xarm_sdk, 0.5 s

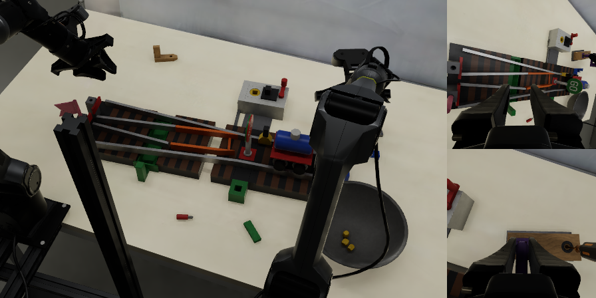R 518 -242 96, 47 22 -86, 41 -91 -1, 16. L 291 247 207, 40 -43 -81, 28 -78 56, 28. Camera -360 -317 960, 57 25 -78, 40 -92 0
right.set_servo_cartesian([518.4, -241.8, 96.2, -179.4, -31.0, 23.9])
right.set_gripper_position(135)
left.set_servo_cartesian([291.5, 246.8, 207.0, 145.4, -11.3, 27.0])
left.set_gripper_position(240)

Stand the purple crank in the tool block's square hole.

right.set_servo_cartesian([519.3, -241.5, 84.1, -179.6, -30.6, 24.0])
right.set_gripper_position(0)
left.set_servo_cartesian([291.5, 246.8, 207.0, 145.5, -11.2, 27.0])
left.set_gripper_position(242)
